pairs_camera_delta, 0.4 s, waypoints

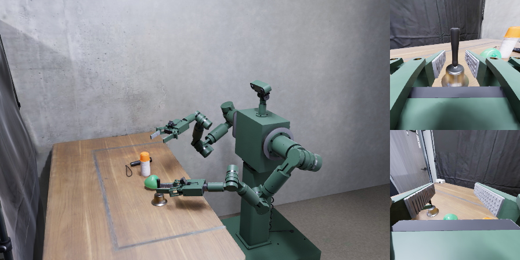R -196 48 1793, -59 40 -70, -80 -21 56, 80. L -164 280 1650, -97 6 25, 21 -34 92, 42. Base. Camera 906, 0 -94 -34

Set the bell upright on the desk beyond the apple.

R: position x=+1 y=+1 z=-1 rotation rx=-0.1 ry=+0.1 rz=-0.3 grip=+1 | L: position x=+17 y=-13 z=-9 rotation rx=-0.1 ry=-0.1 rz=+0.0 grip=+43 | base forward=+0 left=+0 turn_left=+0.0
